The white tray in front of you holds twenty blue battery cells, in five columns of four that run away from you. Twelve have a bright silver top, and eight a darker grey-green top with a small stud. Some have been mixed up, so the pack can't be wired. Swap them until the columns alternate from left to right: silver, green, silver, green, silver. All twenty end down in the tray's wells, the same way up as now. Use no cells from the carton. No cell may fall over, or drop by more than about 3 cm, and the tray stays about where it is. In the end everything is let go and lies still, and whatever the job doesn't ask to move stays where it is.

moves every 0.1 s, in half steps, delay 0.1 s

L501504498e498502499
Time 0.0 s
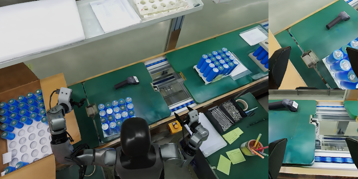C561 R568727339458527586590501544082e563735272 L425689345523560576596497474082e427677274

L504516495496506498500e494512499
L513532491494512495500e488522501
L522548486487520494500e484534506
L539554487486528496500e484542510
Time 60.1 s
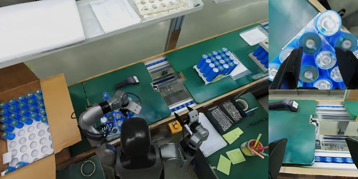C561 R568727339458527586590501544082e563735272 L492726334521596484452495412047e449670309

L512500517
L509498515
L504496511
L501494507
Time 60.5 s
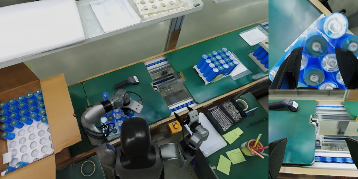C561 R568727339458527586590501544082e563735272 L494727336521596483452495413047e451670310

L500496504
L500496504
L502496505
L500496504
L501496503
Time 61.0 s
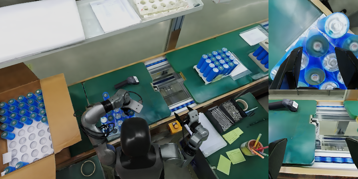C561 R568727339458527586590501544082e563735272 L494726336521596484452495413047e451670310

hold
hold
L502514501
L502530501
L503538497
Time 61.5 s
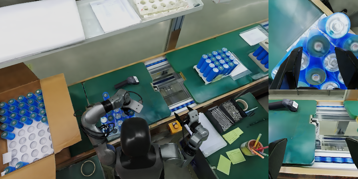C561 R568727339458527586590501544082e563735272 L495727336521597484451496413047e451671310

L504538495
L502526496
L501516498
L498508499499500502475
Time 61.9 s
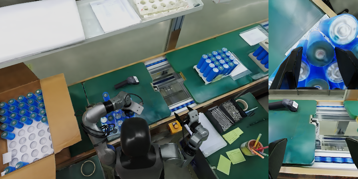C561 R568727339458527586590501544082e563735272 L496732336521597485451497413047e452672312

L498508499497500501475
L496506498497500501486
L496506498497500501486
L496506498499500502486
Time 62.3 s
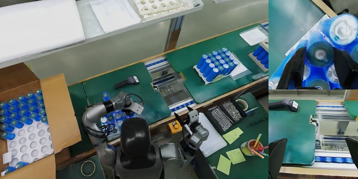C561 R568727339458527586590501544082e563735272 L496732336521596484451497413038e452672312

L498490499
L498474499
L508456501500504500490
L520442505500508500490
L549444509501508498490
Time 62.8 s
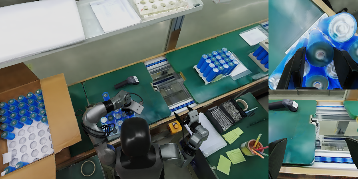C561 R568727339458527586590501544082e563735272 L495729336519597483450495413038e453672312

L572452515502506495490
L560464514503500493490
L547468493503498493490
L544470470504498495490
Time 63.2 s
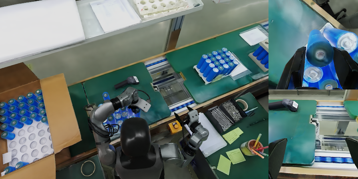C561 R568727339458527586590501544082e563735272 L504725337518597482447494415038e461670314

L544476441502508496490
L536482426502514496490
L525486430500516496490
L518488427502516496490
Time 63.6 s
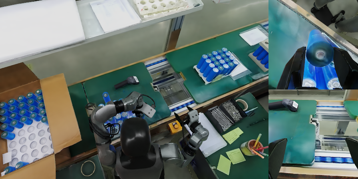C561 R568727339458527586590501544082e563735272 L510723328517597482443494418038e463667312

L511488426502516496490
L479488434502512496490
L451490447500506496490e438498477
L459492470e448502483
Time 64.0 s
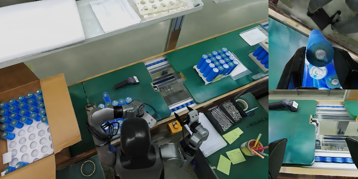C561 R568727339458527586590501544082e563735272 L509722317517597481437495423038e459664308

L455494473
L442494478
L425494477
L450498480502506501490
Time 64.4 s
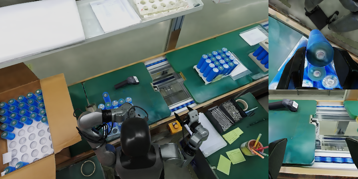C561 R568727339458527586590501544082e563735272 L499721312519596480438496422038e448665304

L449498481502498501490
L441496480502490501490
L428496479502484501490
L447500481501490503490
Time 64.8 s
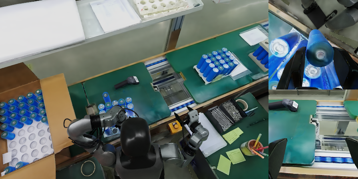C561 R568727339458527586590501544082e563735272 L488721309521596482442497419038e438668296

L456500487501492503490
L459500488501494503490
L461498489501492503490
L469498490501494503490
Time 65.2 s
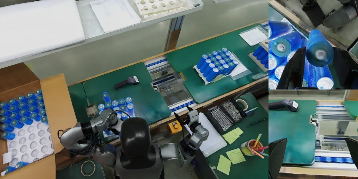C561 R568727339458527586590501544082e563735272 L479721307522596483448497415038e431672288

L475498491
L478498495500496500490
L483498494
L485498495502498501490
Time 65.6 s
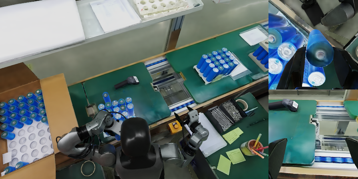C561 R568727339458527586590501544082e563735272 L475721305522596484451497413038e428676283

L485498495
L485498495502498501490
L488498497
L495498498
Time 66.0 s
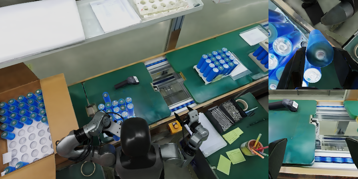C561 R568727339458527586590501544082e563735272 L472721305522596485453497412038e426678280

hold
hold
hold
L497500516500500504490
L493504530503498508490
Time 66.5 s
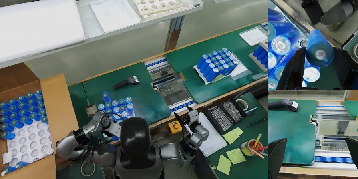C561 R568727339458527586590501544082e563735272 L472721305522597485453497412038e426678280

L488508547505498504490
L485512548507498499490
L487512544508500497490
L490510537508502497490
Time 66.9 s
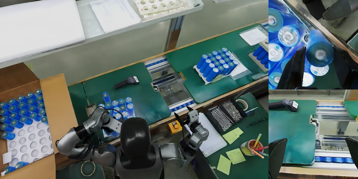C561 R568727339458527586590501544082e563735272 L469723311519597487454497411038e427677283

L495504522
L497508512505502498490
L498514504506502496490
L497518503509502495490
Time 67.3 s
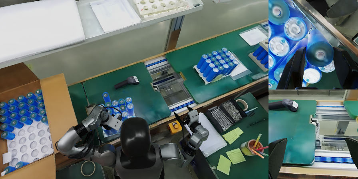C561 R568727339458527586590501544082e563735272 L468724315521597490453501412038e427678283

L497518501509504495490
L499516502508504497490
L499516502506504496490
L499512502505502498490
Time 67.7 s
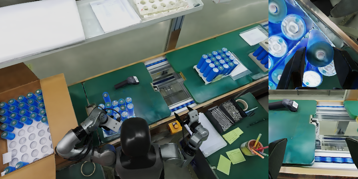C561 R568727339458527586590501544082e563735272 L467727315523597494452506412038e426680281

L500506500
hold
hold
hold
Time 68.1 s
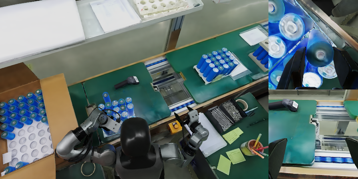C561 R568727339458527586590501544082e563735272 L467729315523597495452507413038e425681280

hold
L502506501503500499490
L501510503
L500508500503502499490
L499504497
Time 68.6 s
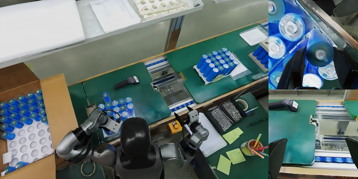C561 R568727339458527586590501544082e563735272 L467730315524597497452509413038e425682279

L499502493
L495502491
L496502489497500501490
L495502491495500502490
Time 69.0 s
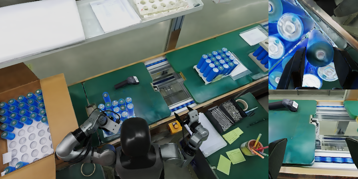C561 R568727339458527586590501544082e563735272 L467730315524597498452510413038e425682278

L497500492492500503490
L498500495492500503490
L497500497491500505490
L497500497489500506490
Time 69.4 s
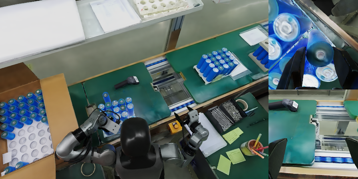C561 R568727339458527586590501544082e563735272 L467730314523597495451507413038e425682279

L499502497489498506490
L501504498489498504490
L504506502489498504490
L504506506489498504490
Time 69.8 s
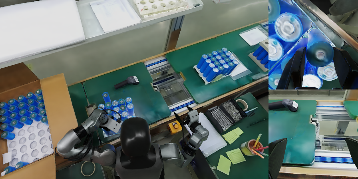C561 R568727339458527586590501544082e563735272 L467730315520598492450504413038e426680282

L503504503490498502490
L503504503493498501490
L506506507493498501490
L507508510493498501490
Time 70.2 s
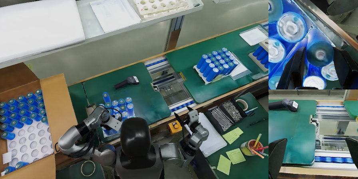C561 R568727339458527586590501544082e563735272 L468731316518598489450499413038e427679285

L504504506494498499490
hold
hold
hold
